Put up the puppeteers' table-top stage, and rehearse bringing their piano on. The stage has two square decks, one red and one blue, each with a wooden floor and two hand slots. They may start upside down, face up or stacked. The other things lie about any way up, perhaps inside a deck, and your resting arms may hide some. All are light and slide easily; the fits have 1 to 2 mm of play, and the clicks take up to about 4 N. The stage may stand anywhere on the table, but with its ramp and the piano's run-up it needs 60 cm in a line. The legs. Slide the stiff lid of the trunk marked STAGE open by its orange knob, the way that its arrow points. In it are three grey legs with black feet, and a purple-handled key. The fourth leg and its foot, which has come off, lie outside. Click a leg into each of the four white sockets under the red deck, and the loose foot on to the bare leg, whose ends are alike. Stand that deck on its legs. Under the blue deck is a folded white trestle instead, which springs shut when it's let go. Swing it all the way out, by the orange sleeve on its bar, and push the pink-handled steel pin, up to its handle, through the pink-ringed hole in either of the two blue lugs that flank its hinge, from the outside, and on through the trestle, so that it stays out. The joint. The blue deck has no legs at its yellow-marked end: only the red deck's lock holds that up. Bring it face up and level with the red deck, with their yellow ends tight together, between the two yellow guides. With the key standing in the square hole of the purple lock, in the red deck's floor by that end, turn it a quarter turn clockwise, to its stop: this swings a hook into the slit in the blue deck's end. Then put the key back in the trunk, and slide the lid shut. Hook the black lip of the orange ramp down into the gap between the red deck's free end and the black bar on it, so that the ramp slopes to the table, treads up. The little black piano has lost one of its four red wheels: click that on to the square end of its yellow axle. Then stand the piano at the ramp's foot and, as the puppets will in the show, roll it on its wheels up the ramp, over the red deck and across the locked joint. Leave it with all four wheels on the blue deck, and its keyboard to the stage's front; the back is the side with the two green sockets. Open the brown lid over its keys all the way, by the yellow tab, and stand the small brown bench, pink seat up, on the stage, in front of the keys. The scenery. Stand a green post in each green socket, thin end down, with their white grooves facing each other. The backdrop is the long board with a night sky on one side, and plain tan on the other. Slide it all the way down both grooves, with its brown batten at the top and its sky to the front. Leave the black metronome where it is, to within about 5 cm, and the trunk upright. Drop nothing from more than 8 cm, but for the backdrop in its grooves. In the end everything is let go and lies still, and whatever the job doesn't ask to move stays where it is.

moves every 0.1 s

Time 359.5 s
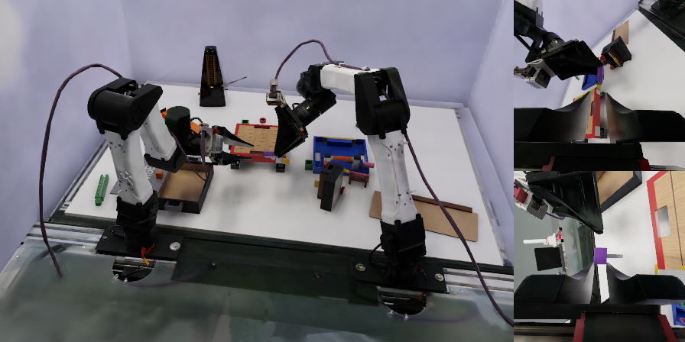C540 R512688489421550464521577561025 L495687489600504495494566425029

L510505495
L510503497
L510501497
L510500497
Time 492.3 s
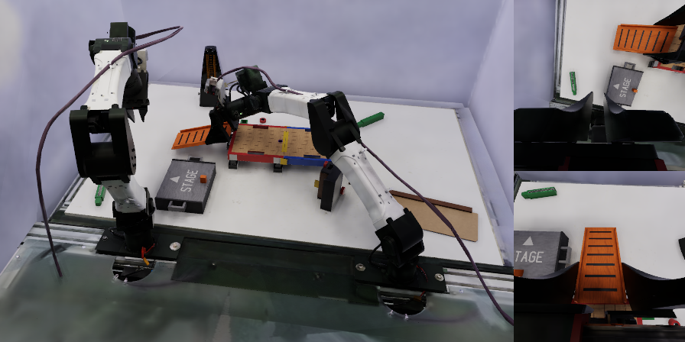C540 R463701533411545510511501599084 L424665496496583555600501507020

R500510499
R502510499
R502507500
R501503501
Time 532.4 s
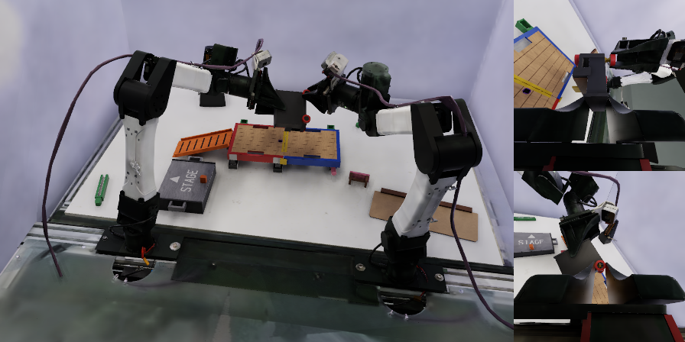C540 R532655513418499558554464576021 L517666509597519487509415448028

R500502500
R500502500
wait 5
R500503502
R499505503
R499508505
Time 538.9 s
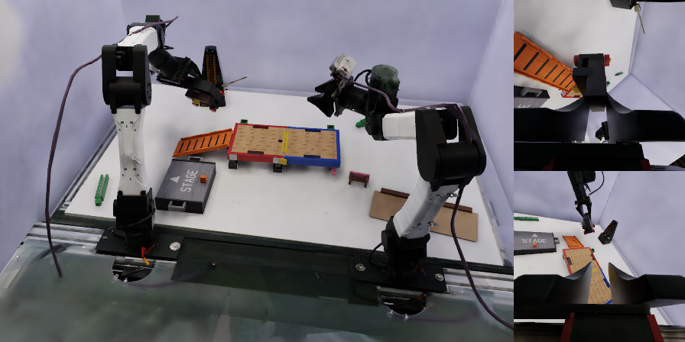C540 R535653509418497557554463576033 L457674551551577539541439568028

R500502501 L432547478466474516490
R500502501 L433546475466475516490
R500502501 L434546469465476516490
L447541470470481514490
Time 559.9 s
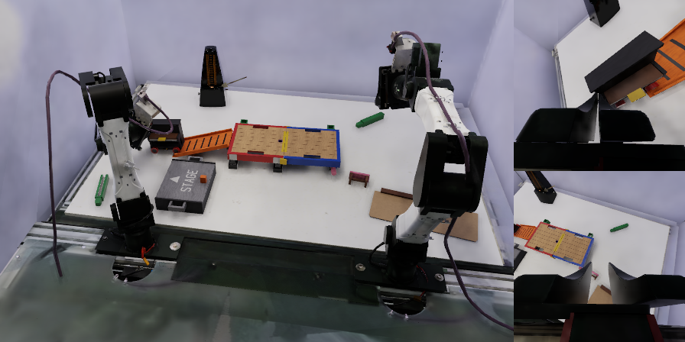C540 R580656504479542588597502522033 L416707538537533587578539451000

L504501497
L503501497
L502501497
L502501497
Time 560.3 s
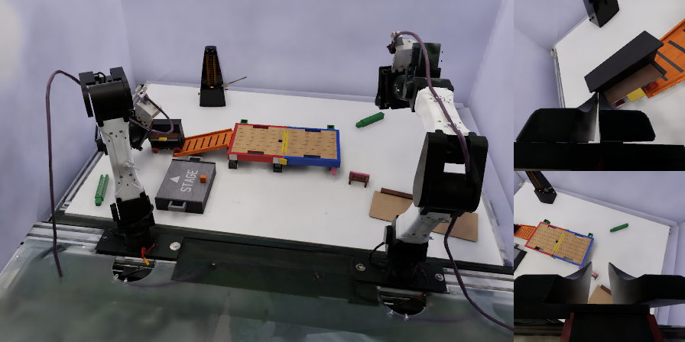C540 R580656504479542588597502522033 L417707538537533587579538451000

L501501498
hold
L499498500
L499497500
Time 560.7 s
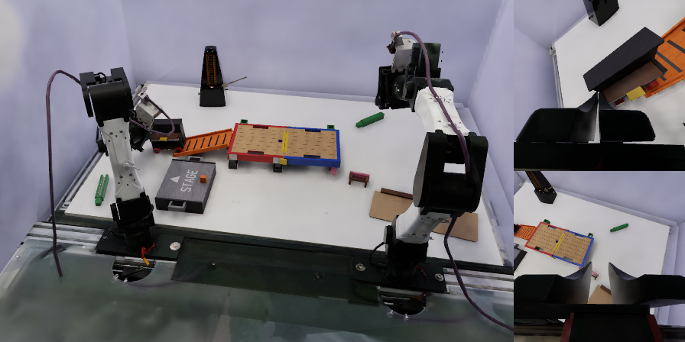C540 R580656504479542588597502522033 L418708537537534587579537452000

L499497500
hold
hold
hold
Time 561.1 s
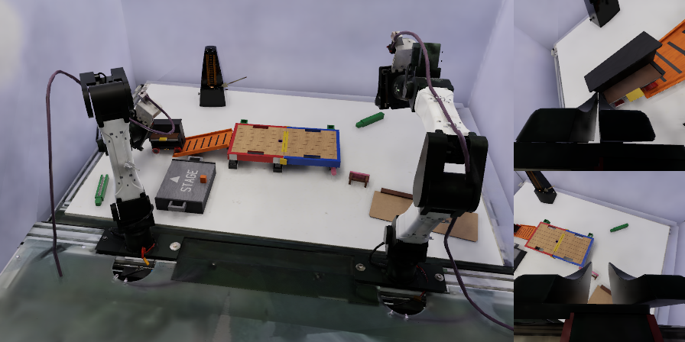C540 R580656504479542588597502522033 L417707537536533587579538452000

hold
L494500501501500504500
L488498501501499507500
L491499501501500505500
L497500500500500502500
L501501500500500498500
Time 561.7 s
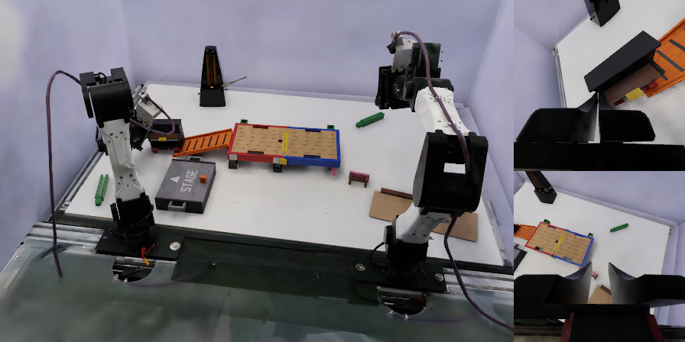C540 R580656504479542588597502522033 L417707537536534587578540453000

L505502500499500496500
L510503499499500493500
L514504499499500490500
L519505498499500488500
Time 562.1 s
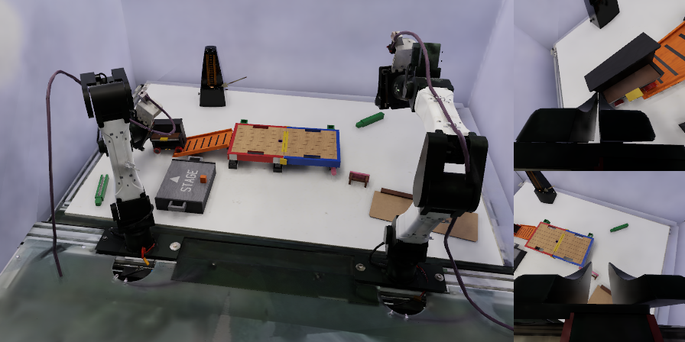C540 R580656504479542588597502522033 L419706537537532587581536453000

L521506499499501486500
L521507499498501486500
L521508499498501486500
L521504498499501489500
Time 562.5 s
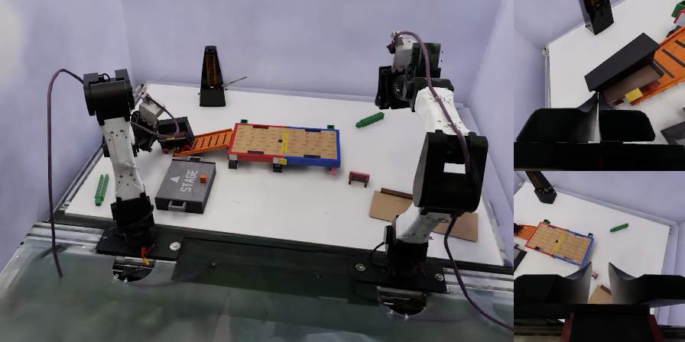C540 R580656504479542588597502522033 L425707536540528587584525453000

L521501498499501493500
L520499499499500496500
L519497500
L518495499
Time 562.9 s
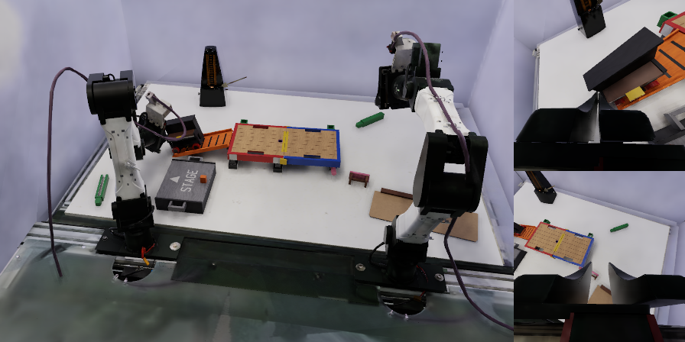C540 R580656504479542588597502522033 L431708536543528586585521451000

L517492499
L516492499
L515493499
L516494499
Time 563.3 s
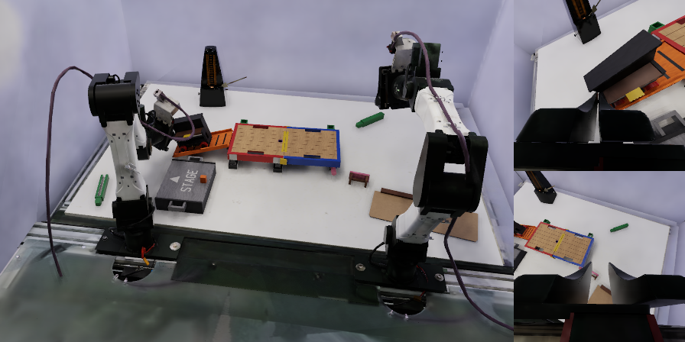C540 R580656504479542588597502522033 L437705535543527586585521451000

L516495499
L516495499
L515496498
L515496498
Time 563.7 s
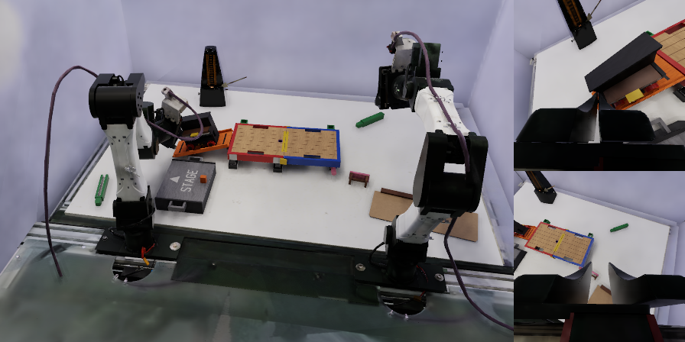C540 R580656504479542588597502522033 L443702535543526586584522451000

L515497497
L516497497
L515498497
L515498498498498499500
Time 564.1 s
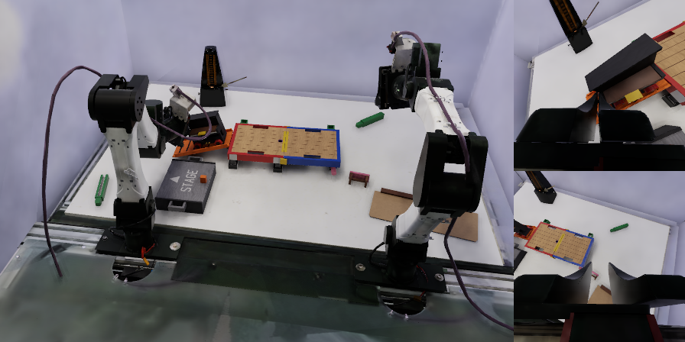C540 R580656504479542588597502522033 L449700534543526586584522451000

L515498498
L515498498
L515497498
L515496499499498502500
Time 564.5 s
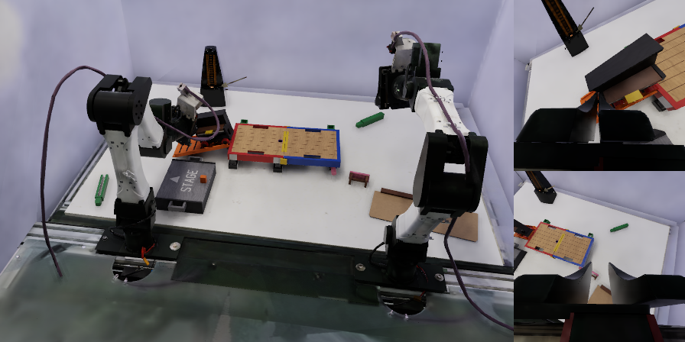C540 R580656504479542588597502522033 L455699533543526586585522451000

L515496499499498505500
L515495500500498507500
L514494501500498509500
L513492504501498510500
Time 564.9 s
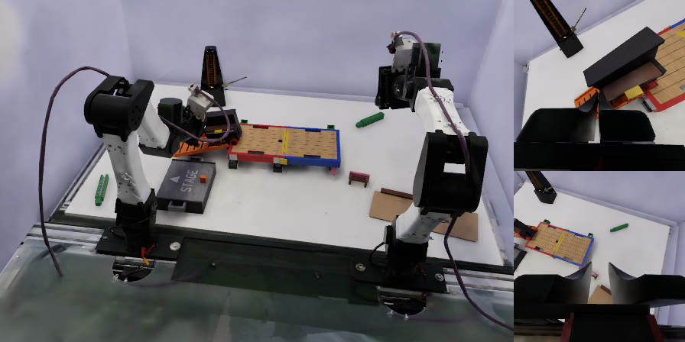C540 R580656504479542588597502522033 L461698531542529586584524451000

L512490506502498511500
L513488506502498512500
L513489506502498512500
L513488506503498512500
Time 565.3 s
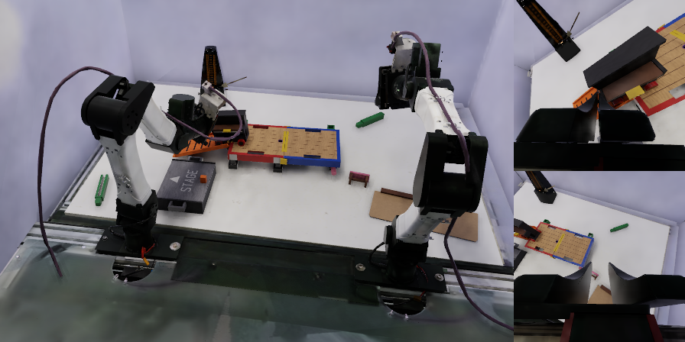C540 R580656504479542588597502522033 L466696530540532586581531450000

L512488506503498512500
L512489505503498512500
L513487505503498512500
L513487505503498511500
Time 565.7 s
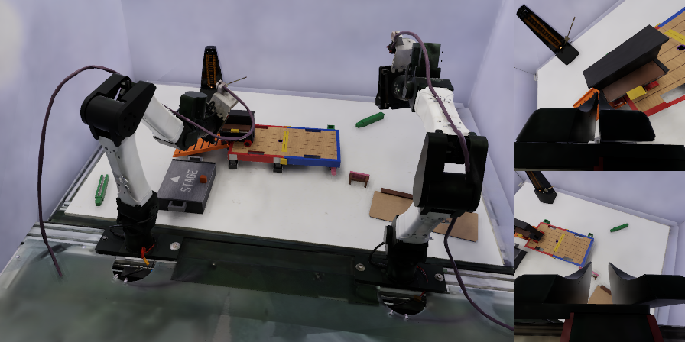C540 R580656504479542588597502522033 L472695530537535586578539450000

L513488506503498511500
L513490506502497509500
L514492506502497507500
L517494505502498505500
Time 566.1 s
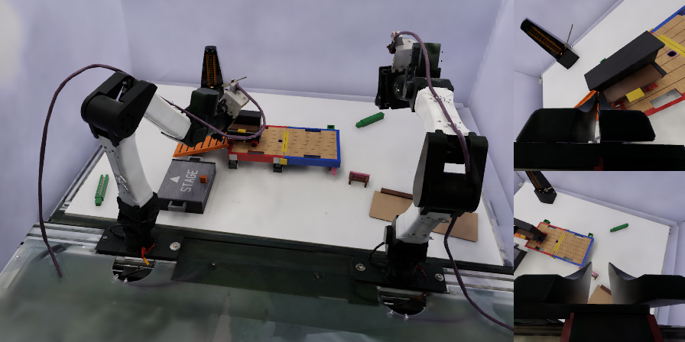C540 R580656504479542588597502522033 L477692529535535587575544451000

L519498505501498504500
L521501505500498503500
L523501506500497503500
L523501505500497502500
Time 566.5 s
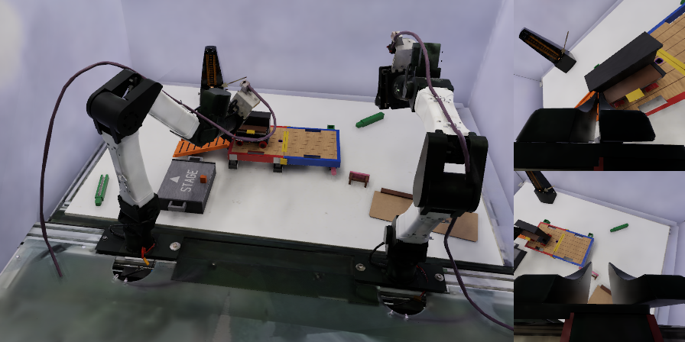C540 R580656504479542588597502522033 L484692528536535587574546451000

L524500505500497501500
L523500505500497501500
L524500505500496501500
L524500505500496500500
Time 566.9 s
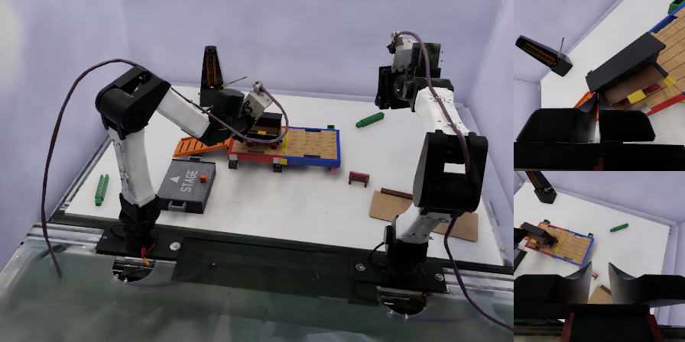C540 R580656504479542588597502522033 L492691527536535587573547451000

L524501505500496500500
L524501505500496500500
L524501505500496501500
L525501504499497501500
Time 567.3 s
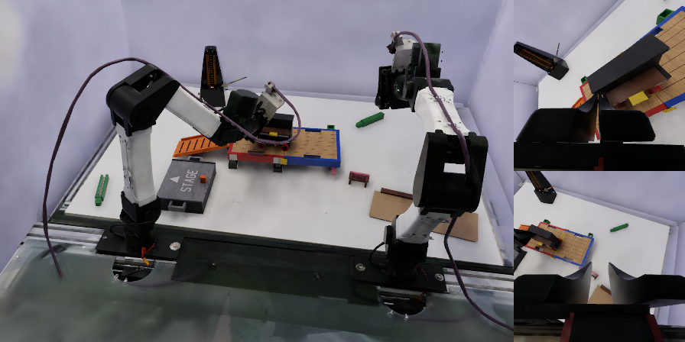C540 R580656504479542588597502522033 L500691527535535587574547451000

L524502504499497501500
L524502503499497501500
L524503503500497501500
L525504503500497501500
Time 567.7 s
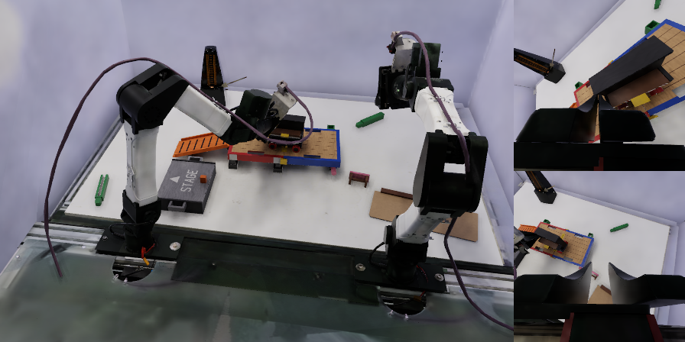C540 R580656504479542588597502522033 L507691526536535587574547451000

L525504503500496501500
L525503503499496501500
L525503503499496501500
L522503503499497501500
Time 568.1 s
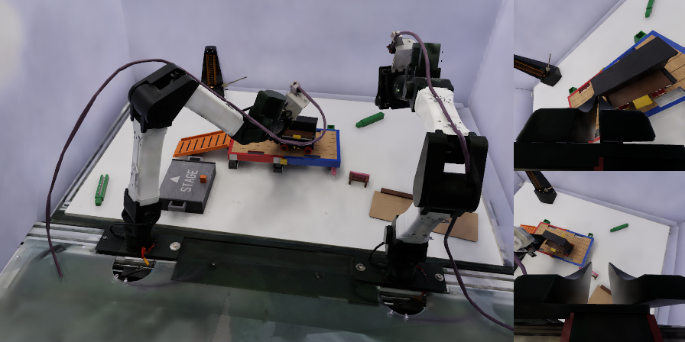C540 R580656504479542588597502522033 L516690525536535587574546451000

L520504503500497501500
L516506503500497502500
L513505503500497501500
L512504504500497501500
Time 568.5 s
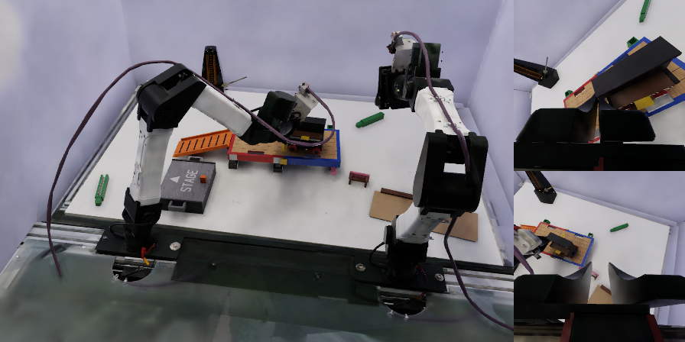C540 R580656504479542588597502522033 L520691525536535587574546451000

L510504504500497501500
L507503505500497501500
L503504505500497501500
L497504506500497502500
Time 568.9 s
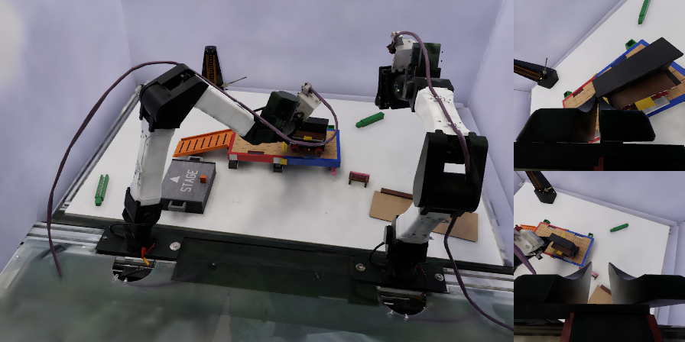C540 R580656504479542588597502522033 L522691525535535587574546451000

L493504506500497502500
L490504506500497502500
L488504506
L486504505
L484502506
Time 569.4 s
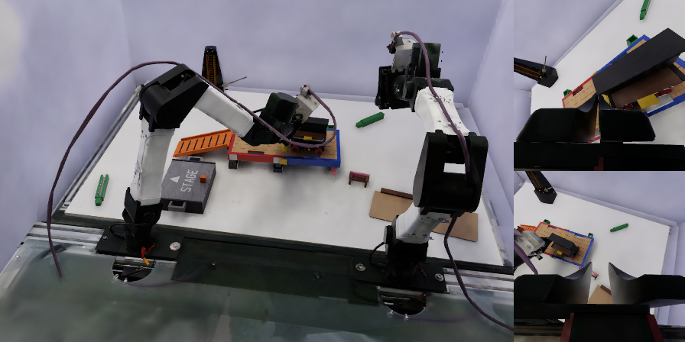C540 R580656504479542588597502522033 L520693525534536587574547452000

L485498506
L490494506
L494491506
L497491505
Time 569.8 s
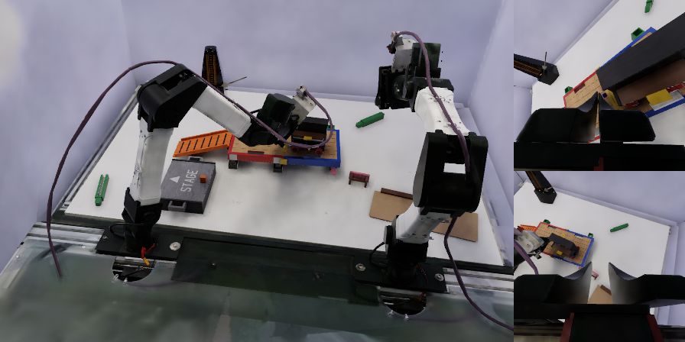C540 R580656504479542588597502522033 L518694525533537587574547452000

L497492505
L497492505
L497492505
L498493504
L499495503
